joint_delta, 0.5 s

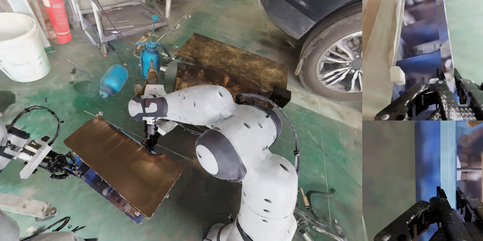R joints 29 27 1 -110 19 109 -41, 398 9 98, -54 6 -84, -71 52 48, 17. L joints 6 14 22 -142 -39 104 12, 304 323 98, -27 -76 -59, -75 55 -37, 15. Camera 3 0 920, 58 -16 -80, -9 -99 14

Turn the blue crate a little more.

R499501499510498490499483 L500487504492505494492485
